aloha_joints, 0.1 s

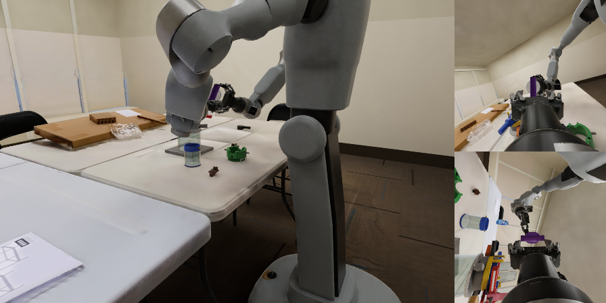R joints 1 44 -92 87 -48 7 71, 394 -5 251, 11 94 32, -26 -29 92, 81. L joints 43 -19 39 -107 -34 -41 12, 373 42 246, 31 -95 7, -89 -32 -34, 77. Camera -246 975 371, 49 -82 -29, -86 -51 0
[0.744, -0.331, 0.681, -1.876, -0.594, -0.719, 0.217, 0.76, 0.011, 0.765, -1.602, 1.526, -0.838, 0.124, 1.235, 0.79]

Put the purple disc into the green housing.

[0.736, -0.349, 0.678, -1.879, -0.587, -0.698, 0.212, 0.76, 0.011, 0.764, -1.602, 1.526, -0.838, 0.124, 1.235, 0.40]
